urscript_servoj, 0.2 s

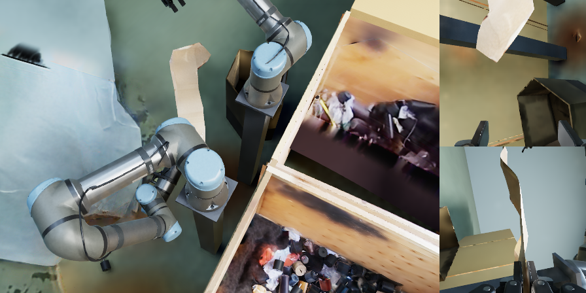R joints -208 -173 -136 -58 61 101, -203 -46 779, -5 99 12, 14 -12 98, 8. L joints 75 -156 -46 -122 90 -99, -543 504 892, 77 -23 -59, -61 0 -79, 72. Camera 238 -588 2197, -20 38 -90, 89 46 0
servoj([-3.6238, -3.0199, -2.3786, -1.0098, 1.0593, 1.7675]) # right
rq_move(233) # right
servoj([1.3148, -2.7191, -0.8044, -2.1374, 1.5764, -1.7297]) # left
rq_move(46) # left

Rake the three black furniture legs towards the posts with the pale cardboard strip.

servoj([-3.6373, -2.8295, -2.3365, -1.0370, 1.1943, 1.6880]) # right
rq_move(255) # right
rq_move(44) # left
